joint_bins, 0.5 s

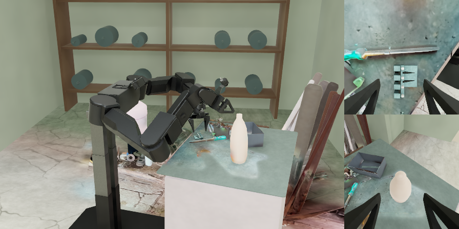R joints -80 30 55 -101 -69 -26 68, 658 -60 277, 67 50 -55, 60 -80 1, 65. L joints 77 -62 -83 118 80 -9 -70, 478 204 49, 16 -28 -95, -91 -42 -3, 65. Torso joints 100. Base. Camera 837 -1547 787, -27 90 -34, 96 28 0

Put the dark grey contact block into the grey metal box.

128 128 128 128 128 128 128 168 113 129 120 128 112 131 142 65 128 128 128 128
